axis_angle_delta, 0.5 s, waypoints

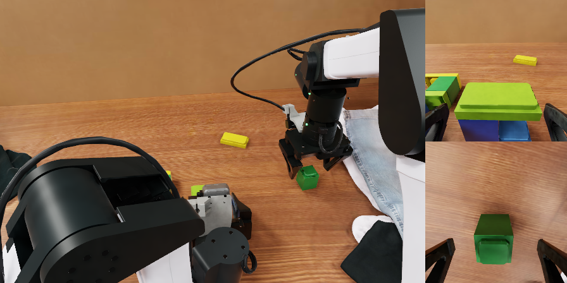R 401 -245 42, 0 0 -100, 18 -98 0, 71. L 334 -36 49, 100 3 -9, 3 -100 -2, 90. Camera -56 -36 543, 75 -3 -66, -6 -100 -3

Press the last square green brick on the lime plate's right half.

right position: 0.0 0.1 -0.7; rotation: 0.54 -0.82 0.19 0.1; gripper: 3.4
left position: 0.0 -0.1 0.0; rotation: -0.10 -0.31 -0.95 0.5; gripper: 6.6
